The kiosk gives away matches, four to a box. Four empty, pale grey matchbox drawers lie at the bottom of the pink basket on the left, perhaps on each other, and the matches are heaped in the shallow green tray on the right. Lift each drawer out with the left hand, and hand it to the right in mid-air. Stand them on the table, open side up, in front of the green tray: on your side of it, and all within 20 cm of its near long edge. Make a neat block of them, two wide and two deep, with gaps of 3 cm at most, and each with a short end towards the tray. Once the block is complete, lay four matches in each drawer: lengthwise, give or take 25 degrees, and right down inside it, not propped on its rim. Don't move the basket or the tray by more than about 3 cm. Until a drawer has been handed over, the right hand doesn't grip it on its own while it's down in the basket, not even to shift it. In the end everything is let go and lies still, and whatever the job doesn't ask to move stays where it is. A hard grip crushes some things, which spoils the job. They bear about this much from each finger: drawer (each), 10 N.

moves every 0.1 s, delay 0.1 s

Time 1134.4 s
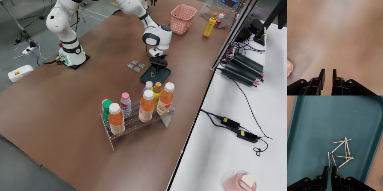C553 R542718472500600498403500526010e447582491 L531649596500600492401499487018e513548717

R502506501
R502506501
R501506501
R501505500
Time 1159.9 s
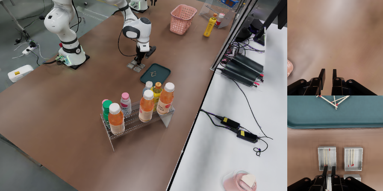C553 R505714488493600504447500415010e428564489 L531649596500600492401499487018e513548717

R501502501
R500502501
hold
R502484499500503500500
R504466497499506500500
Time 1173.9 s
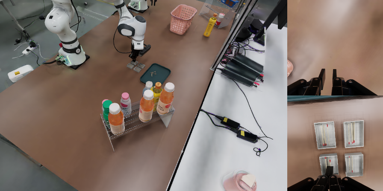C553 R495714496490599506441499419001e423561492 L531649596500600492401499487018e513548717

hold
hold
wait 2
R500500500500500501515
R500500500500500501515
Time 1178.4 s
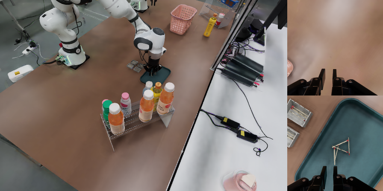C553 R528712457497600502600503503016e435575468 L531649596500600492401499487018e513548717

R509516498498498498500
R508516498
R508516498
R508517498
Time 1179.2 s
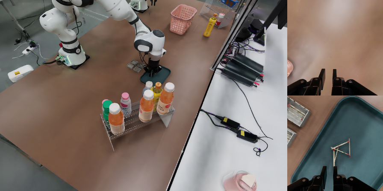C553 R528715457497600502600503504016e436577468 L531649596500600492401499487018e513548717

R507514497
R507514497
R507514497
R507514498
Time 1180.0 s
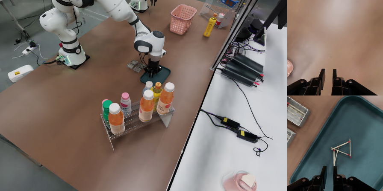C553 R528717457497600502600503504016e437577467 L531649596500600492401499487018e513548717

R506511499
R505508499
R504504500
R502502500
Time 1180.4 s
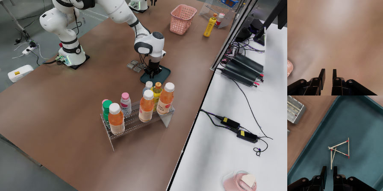C553 R530719457499600500600501505016e438579467 L531649596500600492401499487018e513548717

R500502501
R499502501
R499502501
R499502501501500500484
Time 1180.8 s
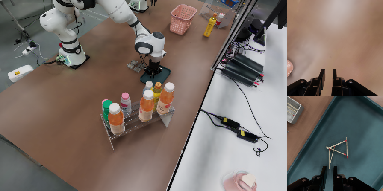C553 R530719457499600500600501505016e438579467 L531649596500600492401499487018e513548717

R499502501501500500484
R499502501501500500484
R499502501
R499502501
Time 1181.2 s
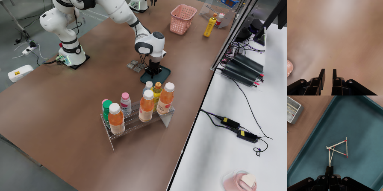C553 R530719457499600500600501505001e438579467 L531649596500600492401499487018e513548717

R499502501
R499502501
R499502501
R499502501
R499502501
R499501501
R499499501
R499490501
R499481501
R497462502500503500499
R496443503501506500499
R487445508501521501499
R478452513501534501499
R469467518501543502499
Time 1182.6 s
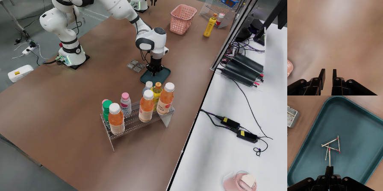C553 R533710457501600499600499493001e436576469 L531649596500600492401499487018e513548717

R463479522501547502499
R463484521501545502499
R466484519501542501499
R471483514501534500499
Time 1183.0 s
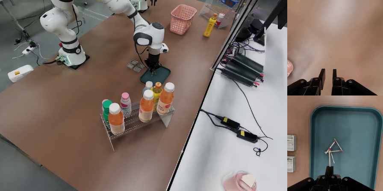C553 R528708462499600500586501449001e433571473 L531649596500600492401499487018e513548717

R475482511501527499499
R479483507501517499499
R482483505501510499499
R485484503501505500499
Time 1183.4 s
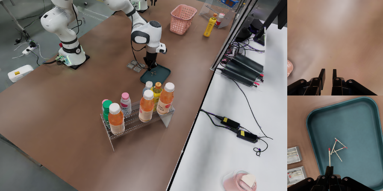C553 R524707465499600500570501429001e431569476 L531649596500600492401499487018e513548717

R486484503501503500499
R487485504
R487485504
R488485504
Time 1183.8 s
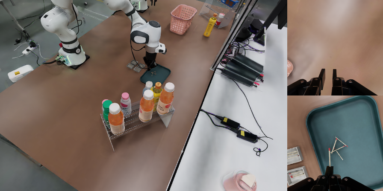C553 R523707465499600501568501427001e430568477 L531649596500600492401499487018e513548717

R491486502
R495489500
R498494499
hold
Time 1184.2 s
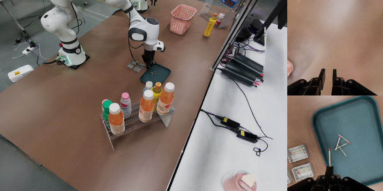C553 R521703466499600501567501426001e427565478 L531649596500600492401499487018e513548717

R501502499
R502503500
R503503500
R503503500
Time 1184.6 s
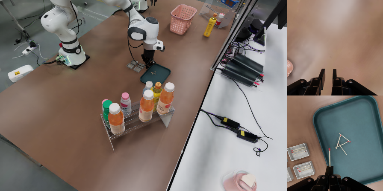C553 R520703466499600500567501426001e426564479 L531649596500600492401499487018e513548717

R504503500
R504503500
R504503500
R504503500
R504503500
R504502500
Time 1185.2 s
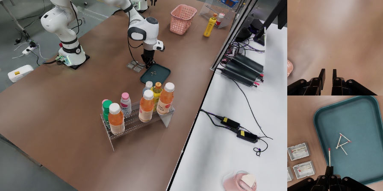C553 R520703466499600501568501426001e427565479 L531649596500600492401499487018e513548717

R504501500
R503501500
hold
hold
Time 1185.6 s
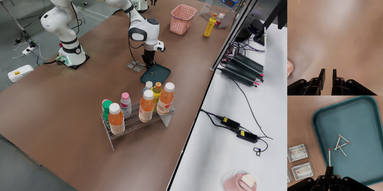C553 R521703465499600501568501426001e427565478 L531649596500600492401499487018e513548717

hold
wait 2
R494499506500510500499
R489499512500520501499
R482500520500533502499
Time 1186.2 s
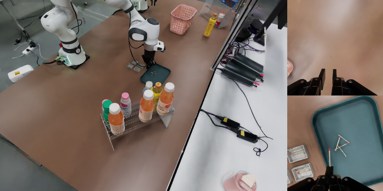C553 R521704466499600501565502424001e428565479 L531649596500600492401499487018e513548717

R476500525499541503499
R471499527499546503499
R467496527498548503499
R465493526498549503499
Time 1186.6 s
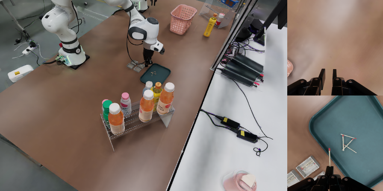C553 R518706474496600503531505405001e428565482 L531649596500600492401499487018e513548717

R464490525497550503499
R464490524497549503499
R464490523497548503499
R467497519497542502499
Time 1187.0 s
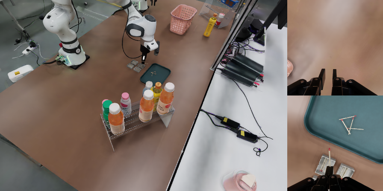C553 R512707483493600505482503402001e426563487 L531649596500600492401499487018e513548717

R470503515497536502499
R477511508498524501499
R485516502498515499499
R491515498499509498499
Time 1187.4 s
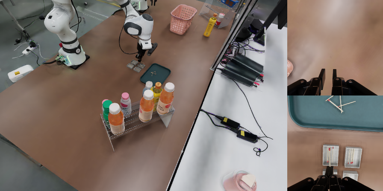C553 R506709489491599505452500412001e425562490 L531649596500600492401499487018e513548717

R494515497499506498499
R496513498499505498499
R497511499499504498499
R497509499499504498499
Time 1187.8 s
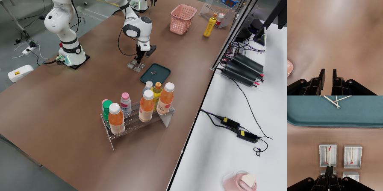C553 R504712489491599506450500414001e426563490 L531649596500600492401499487018e513548717

R497507499499504498499
R497505499499504498499
R497504499499504498499
R497503499499504498499
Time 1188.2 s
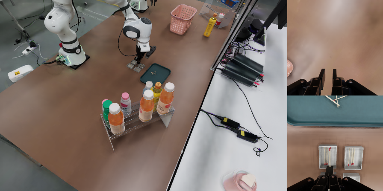C553 R504714489491599506450500414001e427564489 L531649596500600492401499487018e513548717

R497502499499504498499
R497502499499503499499
R497501499
R498500499
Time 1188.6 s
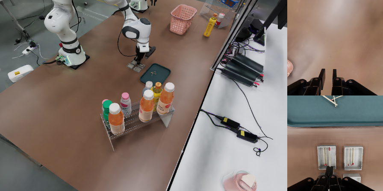C553 R504715488492600506447501415001e427564490 L531649596500600492401499487018e513548717

hold
hold
R500498500
R500498500
R500498499
R500498499
R500498499
R500498499
R500498499
R500498499
R500498499
R500498499
R500498499
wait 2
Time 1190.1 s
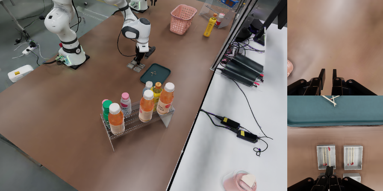C553 R504715488493600505446501416001e427564490 L531649596500600492401499487018e513548717

hold
hold
hold
R498500500500500500515
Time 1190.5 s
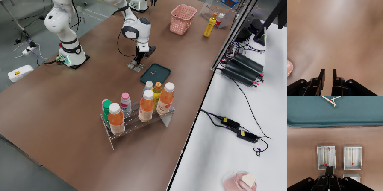C553 R504714488493600505447500415001e427563490 L531649596500600492401499487018e513548717

R498500500500500500515
R498500500500500500515
hold
hold
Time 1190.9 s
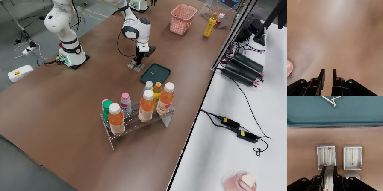C553 R504714488493600505447500415016e427563490 L531649596500600492401499487018e513548717

hold
hold
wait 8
R502484499500497500500
R504467498500494500500
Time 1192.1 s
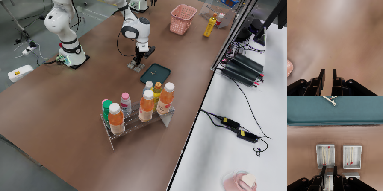C553 R504714488493600505447500415016e426563490 L531649596500600492401499487018e513548717

R510466491501480499500
R517471485502466498500
R523483481503456497500
R527495478503452498500
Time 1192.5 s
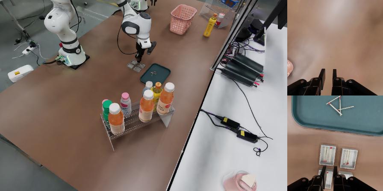C553 R506705486495600503465501406016e422560489 L531649596500600492401499487018e513548717

R529503479503451499500
R531507480503450499500
R534511481503450500500
R535513482503449500500
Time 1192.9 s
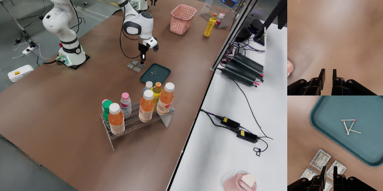C553 R511702478497600501514502401016e422560486 L531649596500600492401499487018e513548717

R536514482502450500500
R536514482502450500500
R536514482502450500500
R536513482503450500500
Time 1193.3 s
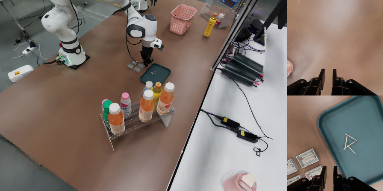C553 R518703471498600499561500421016e426563481 L531649596500600492401499487018e513548717

R536513482503451500500
R535513482503453500500
R530521486502462501500
R526529491502471501500
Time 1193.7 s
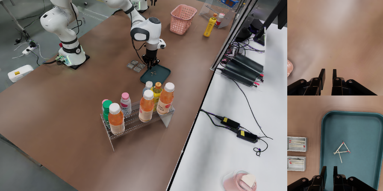C553 R525703465500600498591499458016e429567476 L531649596500600492401499487018e513548717

R520534497503482501500
R516537502503489501500
R515532503503494500500
R514526502503496500500
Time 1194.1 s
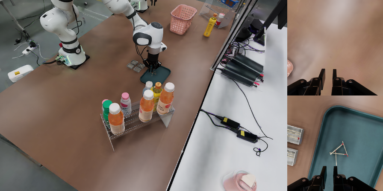C553 R527710463499600498597501475016e433571473 L531649596500600492401499487018e513548717

R514521502503497500500
R514518501503497500500
R513517501503497499500
R512517501502497499500
